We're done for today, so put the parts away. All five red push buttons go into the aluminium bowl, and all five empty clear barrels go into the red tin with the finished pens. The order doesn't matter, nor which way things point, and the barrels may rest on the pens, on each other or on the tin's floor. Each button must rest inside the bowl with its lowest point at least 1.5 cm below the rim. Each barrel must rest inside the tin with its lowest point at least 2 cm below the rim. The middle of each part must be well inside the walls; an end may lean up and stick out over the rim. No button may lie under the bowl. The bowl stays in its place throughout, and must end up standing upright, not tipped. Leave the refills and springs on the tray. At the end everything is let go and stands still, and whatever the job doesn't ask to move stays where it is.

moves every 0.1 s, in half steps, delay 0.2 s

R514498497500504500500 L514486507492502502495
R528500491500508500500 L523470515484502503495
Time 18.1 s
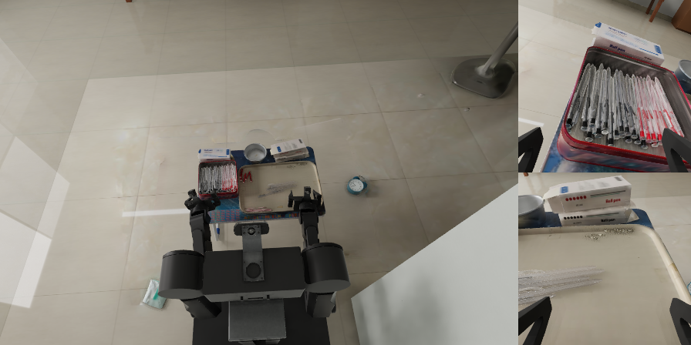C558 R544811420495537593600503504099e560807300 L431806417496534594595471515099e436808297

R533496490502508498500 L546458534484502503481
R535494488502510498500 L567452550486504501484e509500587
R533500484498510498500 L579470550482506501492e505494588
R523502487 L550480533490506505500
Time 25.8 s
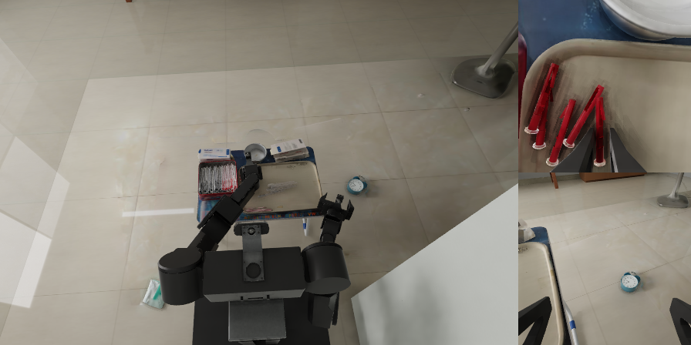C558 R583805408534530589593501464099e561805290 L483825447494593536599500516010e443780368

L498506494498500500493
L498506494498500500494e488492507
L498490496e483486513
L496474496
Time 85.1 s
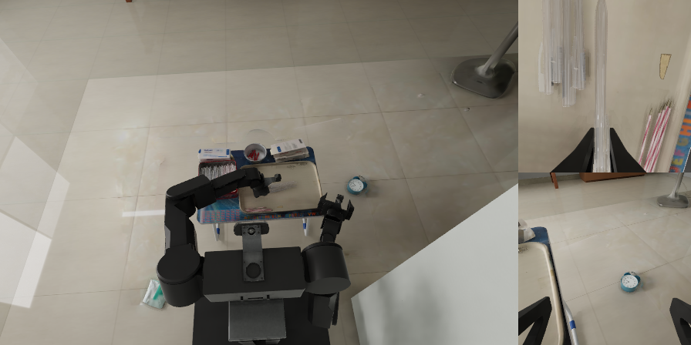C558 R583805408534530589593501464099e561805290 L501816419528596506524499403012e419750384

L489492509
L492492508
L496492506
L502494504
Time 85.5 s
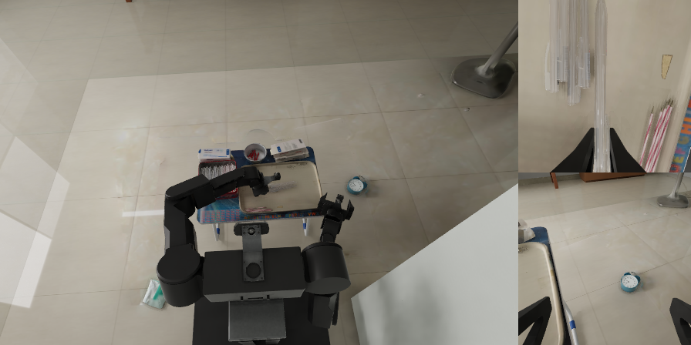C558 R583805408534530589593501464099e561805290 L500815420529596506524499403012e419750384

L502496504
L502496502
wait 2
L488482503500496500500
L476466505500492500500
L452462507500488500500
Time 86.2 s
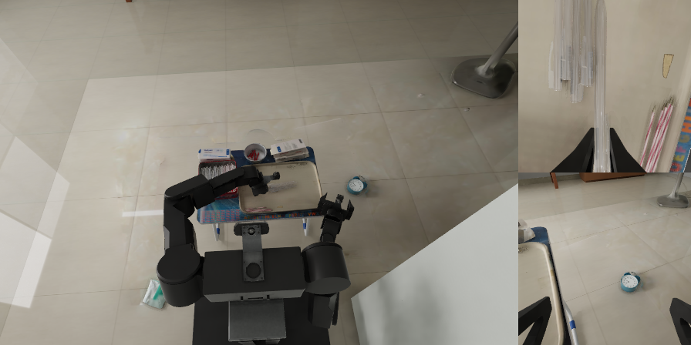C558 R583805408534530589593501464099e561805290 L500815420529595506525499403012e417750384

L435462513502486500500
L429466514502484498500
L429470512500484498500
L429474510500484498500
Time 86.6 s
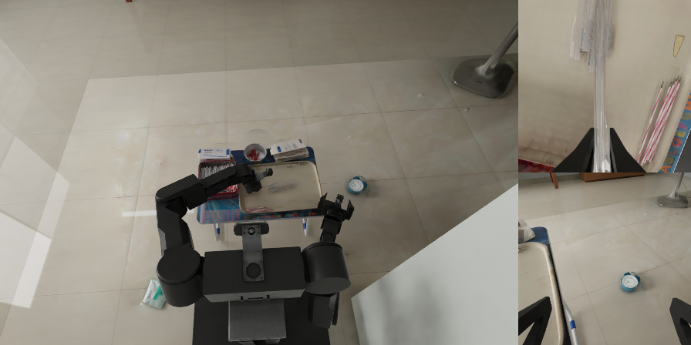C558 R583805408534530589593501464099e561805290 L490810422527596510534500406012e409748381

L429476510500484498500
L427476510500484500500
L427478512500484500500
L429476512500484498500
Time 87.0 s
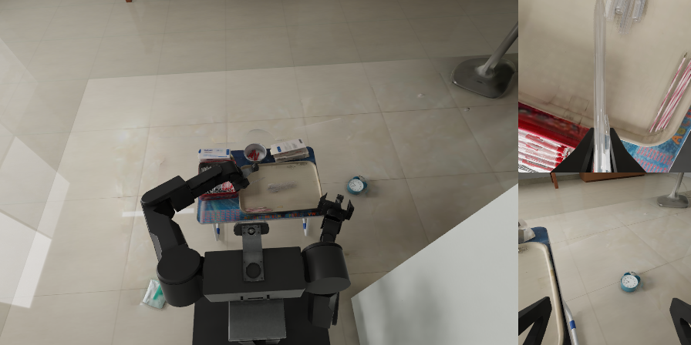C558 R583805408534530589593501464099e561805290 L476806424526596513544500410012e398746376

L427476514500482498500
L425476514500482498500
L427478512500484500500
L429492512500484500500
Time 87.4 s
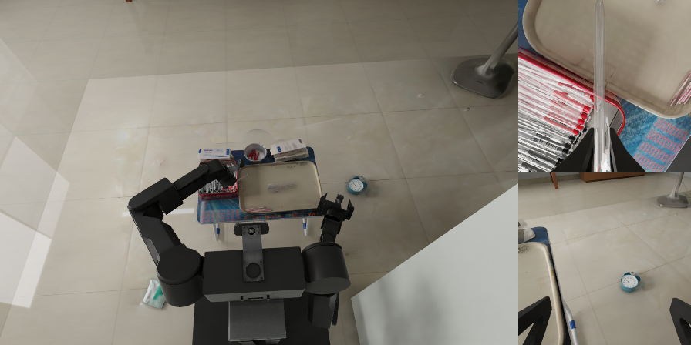C558 R583805408534530589593501464099e561805290 L462803426525596515554499416012e389743371

L431506512500482498500
L449512509500486498500
L462530506498488500500
L474548501496492500500
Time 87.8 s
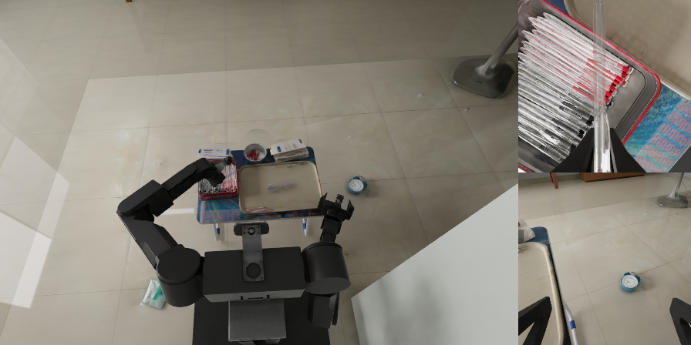C558 R583805408534530589593501464099e561805290 L449802428523595519562501422012e382741366

L480548495496494500500e501528490
L484546495496496502500e503528490
L494540496
L496536500498496500500
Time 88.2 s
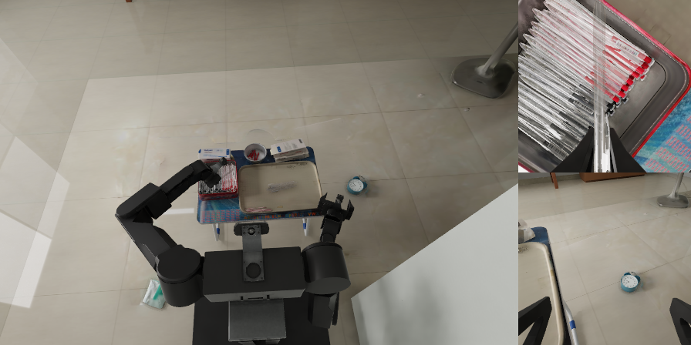C558 R583805408534530589593501464099e561805290 L444807429522595520566501425012e381743364

L500528498
L506526494
L508526494
L506528494
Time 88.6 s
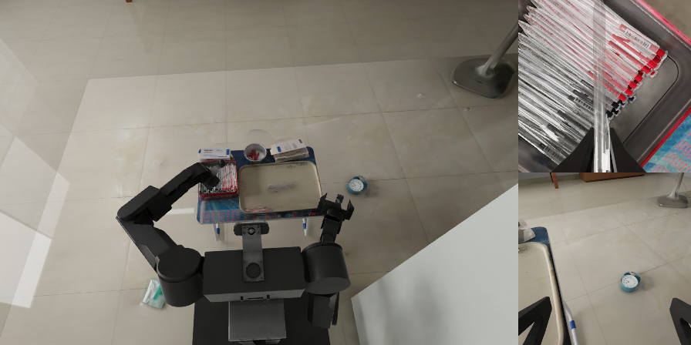C558 R583805408534530589593501464099e561805290 L442812430522595521567501426012e381746363

L506530494
L504530494
L506526492
L506520492496500500514
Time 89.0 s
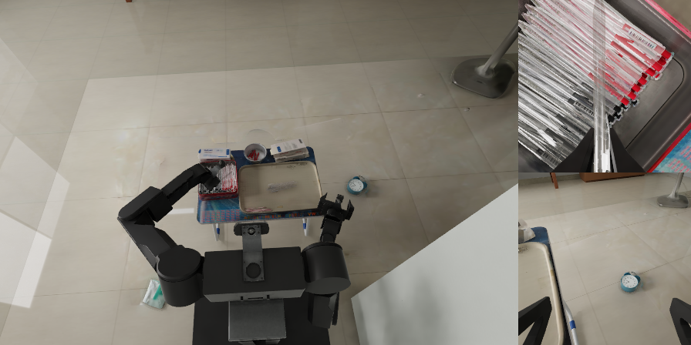C558 R583805408534530589593501464099e561805290 L442814430522595522568501427012e382747363

L508516492496500500512
L508516492496500500508
L508516492
L506516492
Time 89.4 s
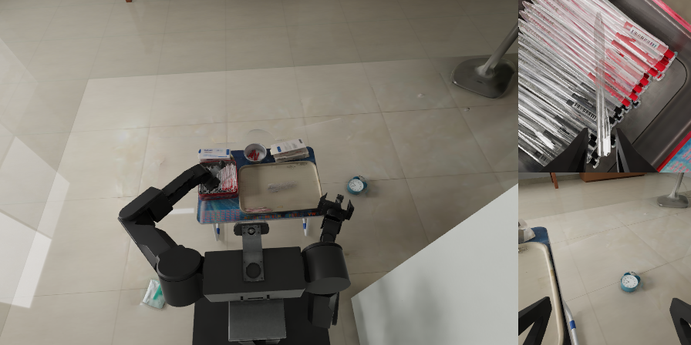C558 R583805408534530589593501464099e561805290 L442815430522595522568501427023e382747363

L504512492
L502508494
L500504498
hold
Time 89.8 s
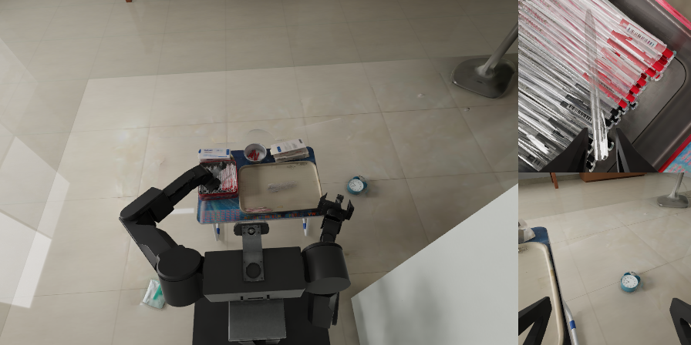C558 R583805408534530589593501464099e561805290 L443816429522595520568500427023e383748364

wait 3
L502476500
L502452500
L526424505504506498500
L545404514506510498500
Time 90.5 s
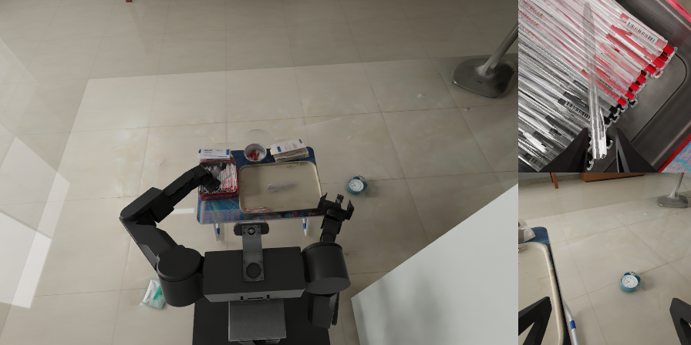C558 R583805408534530589593501464099e561805290 L443817428521596518568499427023e383747364

L565420523508512496509
L581450522508514496509
L590476511504516498506
L551478513504510498500
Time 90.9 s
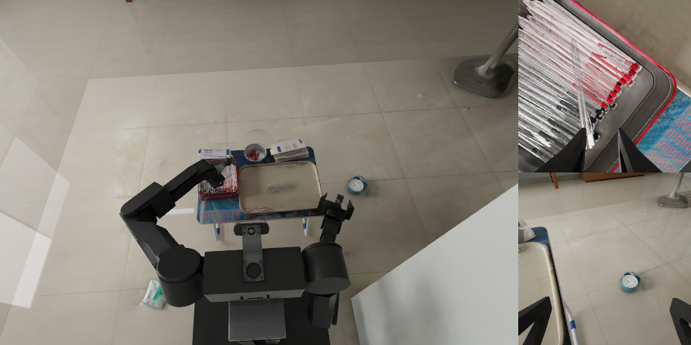C558 R583805408534530589593501464099e561805290 L451807429522596517564499423028e385745367

L541482516506508500507
L545490520506508502507
L567492520504512502500
L557486513504512500500
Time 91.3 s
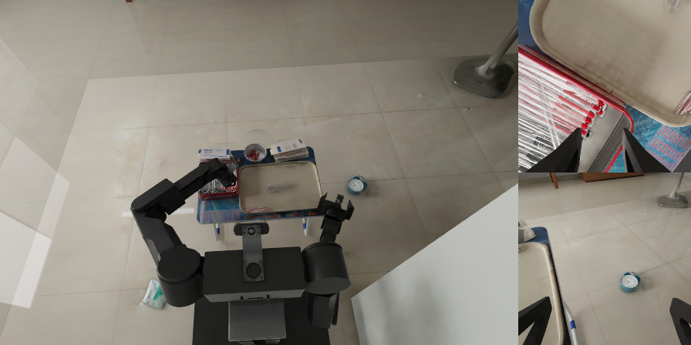C558 R583805408534530589593501464099e561805290 L464806429525596515558498418035e392746372

L547486518506508500507
L545490522506508502507
L565492521504512502500
L555486515504510500500
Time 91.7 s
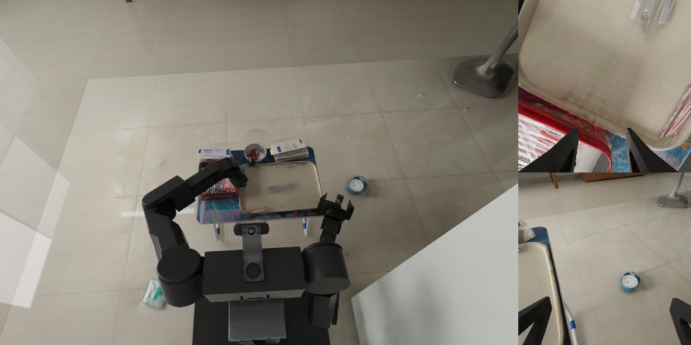C558 R583805408534530589593501464099e561805290 L476807429526596513551497414041e401748377

L547486518506508500506
L545490522506510502506
L565492523506512502500
L555486517506510500500
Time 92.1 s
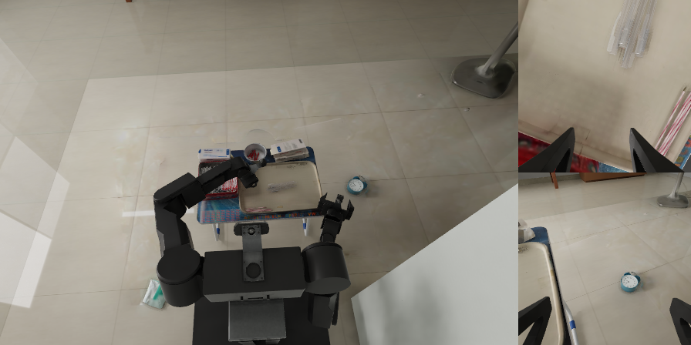C558 R583805408534530589593501464099e561805290 L488808430528595511545497411047e410748381

L547488518504508502507
L545492524504508504507
L563492525506510502505
L553486517506508500500
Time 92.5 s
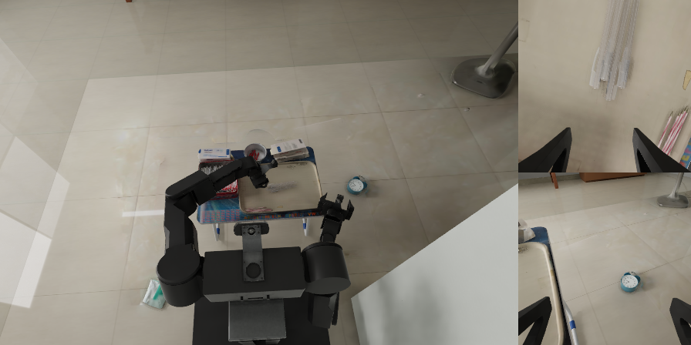C558 R583805408534530589593501464099e561805290 L499809430528596508537497407052e420748385

L545492516504508502506
L541500524504510502506
L545500526506508502500
L543494520506508502500
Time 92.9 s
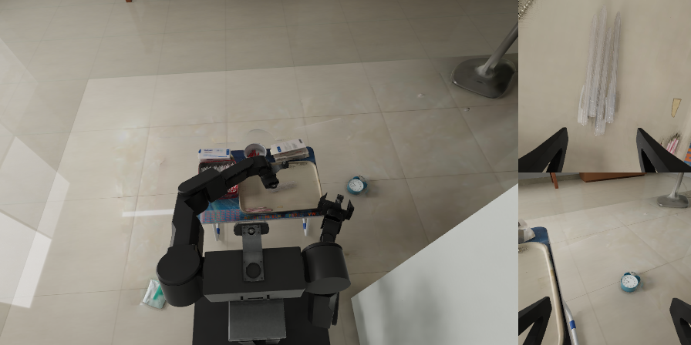C558 R583805408534530589593501464099e561805290 L511810430530595506530497405058e432747388

L519504519504506502500
L501512524
L493514522504500504500
L497512514
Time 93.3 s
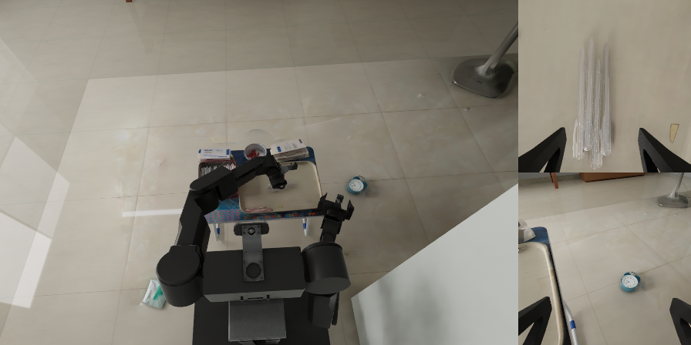C558 R583805408534530589593501464099e561805290 L520813431530595505524497403060e442746389

L503510510504502502500
L504508508
L502508508502502500500
L500510508
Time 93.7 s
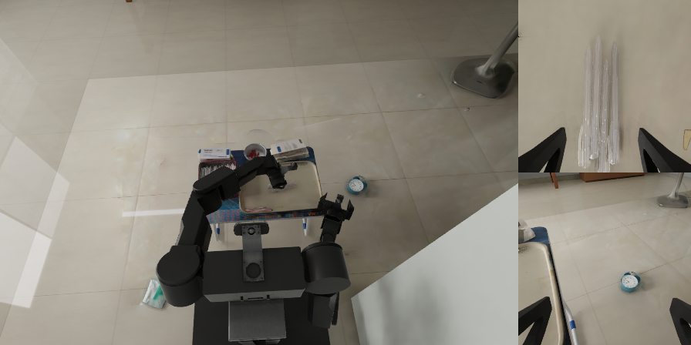C558 R583805408534530589593501464099e561805290 L520815433530595506523499403060e445746389

L498512508502502502500
L498508504
L498504502
hold
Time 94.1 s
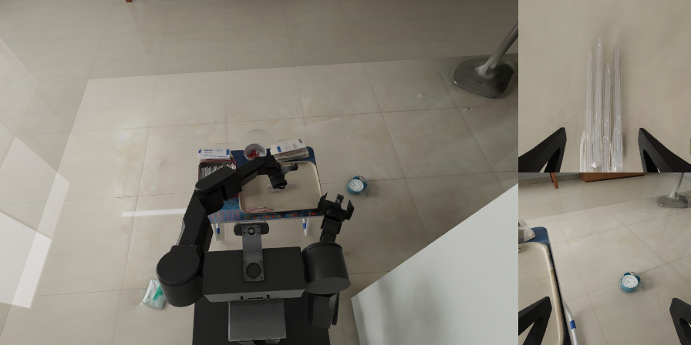C558 R583805408534530589593501464099e561805290 L521817434530595506521499402060e446746389

hold
L498500502
L498500502
hold
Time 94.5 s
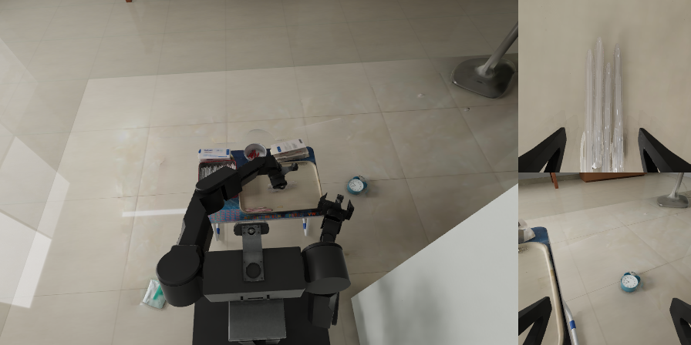C558 R583805408534530589593501464099e561805290 L521817434530595506521499402060e447746389

L496514500
L496526498
L494536498
L498536498
L500526500
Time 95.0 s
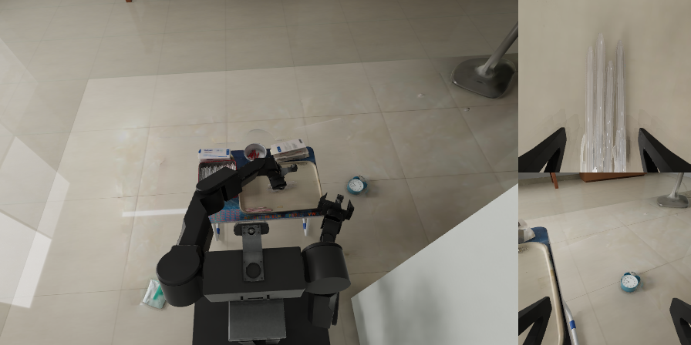C558 R583805408534530589593501464099e561805290 L520820434530595506521500402060e447747388

L498520500
L498512502
L498506502
L500502500500500502495
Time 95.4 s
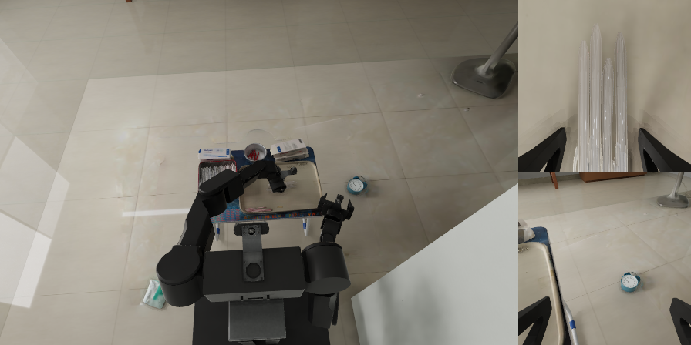C558 R583805408534530589593501464099e561805290 L520825433530595506521500402060e450749388

L500502502500500500495
L500502500500500500490
L500502498500502502490
L502502496500502500490
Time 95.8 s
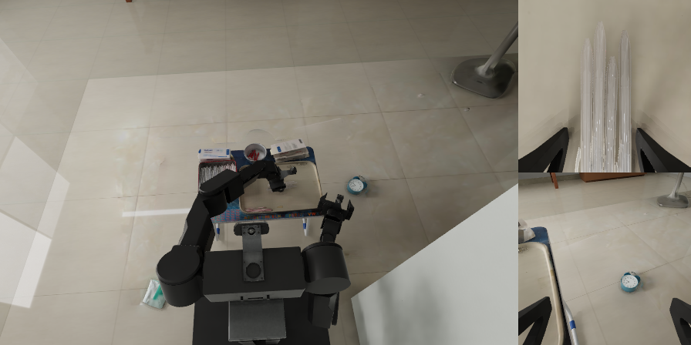C558 R583805408534530589593501464099e561805290 L520826434530595507522500402054e450749388

L502502496500502500490
L502502496500500500490
L502502496500500500490
L500488496500500500495
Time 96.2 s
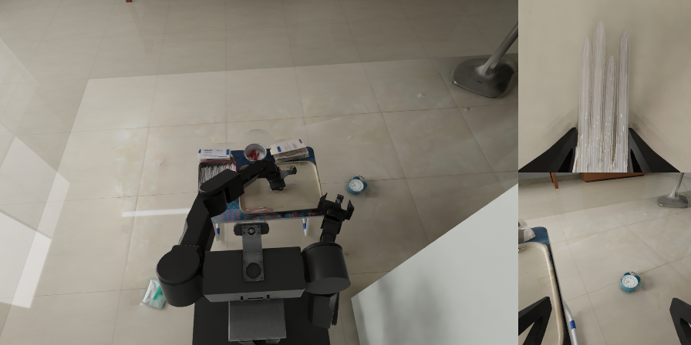C558 R583805408534530589593501464099e561805290 L520826434530595507521500402041e450749388

L500472496500500500495
L502442498500502498495
L496418508500498496505
L493430522502496496500
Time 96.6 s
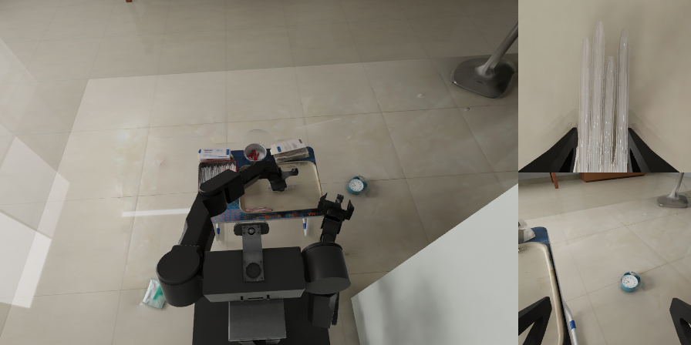C558 R583805408534530589593501464099e561805290 L521824431527596505519500402041e449748388

L497448526506498494500
L499472520504498496500
L497480514
L495482518
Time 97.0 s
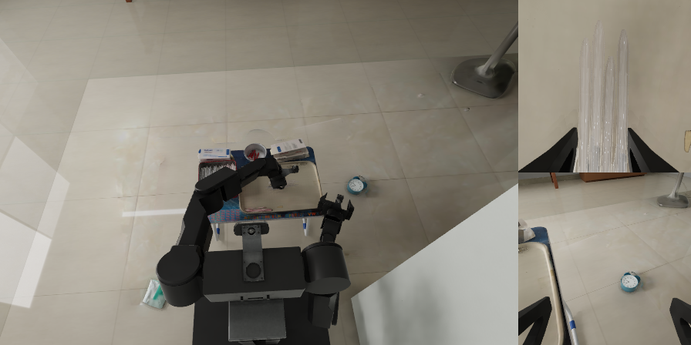C558 R583805408534530589593501464099e561805290 L521817431527596505519499402041e446747389

L493482518
L495482516
L493486514
L498492506
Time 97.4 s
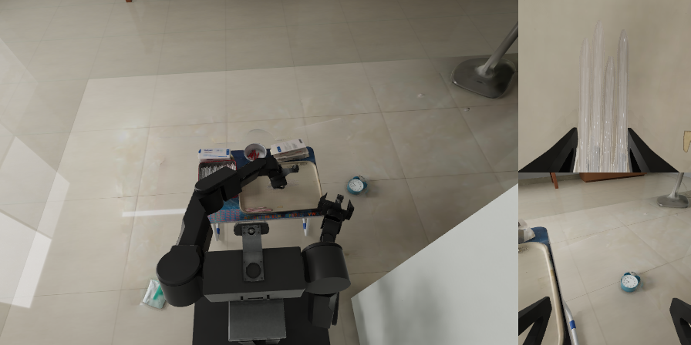C558 R583805408534530589593501464099e561805290 L521816432528596505519500402040e446746389

hold
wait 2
L500476500500498500500
L500452500500494500500
L494416504502492498500
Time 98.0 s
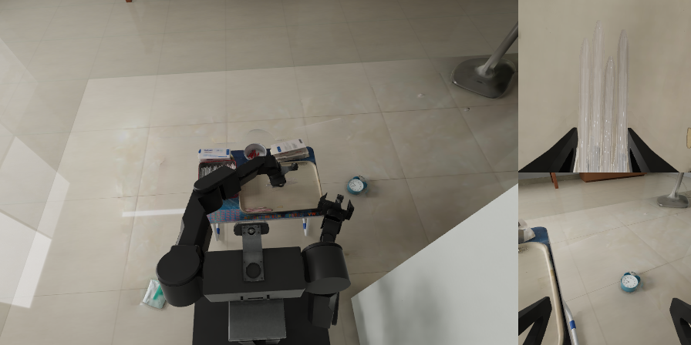C558 R583805408534530589593501464099e561805290 L520815433528596506521500402040e444745389

L486394501502490498500
L462418504502490498500
L446452503502490498500
L430480502500486500500
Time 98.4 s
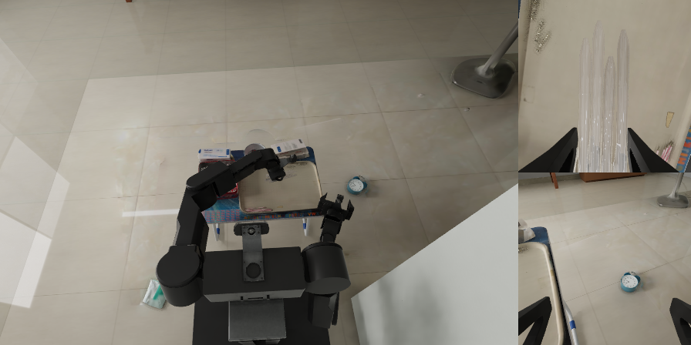C558 R583805408534530589593501464099e561805290 L517799434528596508529500404040e437741390

L428496500500488500500
L432508498500492500500
L430518496498492500500
L454518496498494500500
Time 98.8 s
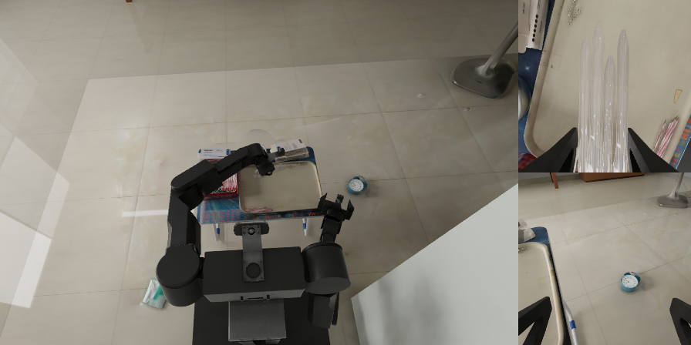C558 R583805408534530589593501464099e561805290 L504794436527595512537501407040e425739389

L452524493496492500500
L446528493496492500500e459504486
L430528494496490500500e447504479
L440528497498492504500
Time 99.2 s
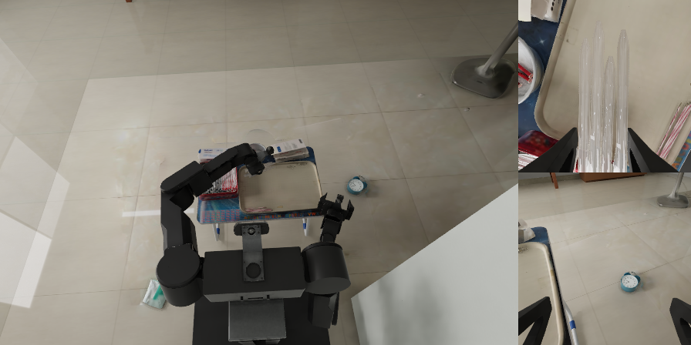C558 R583805408534530589593501464099e561805290 L493794438528595514542501409040e416739386

L446526497498492502500
L448526491498494502500
L430532492496492502500
L442530495496492502500
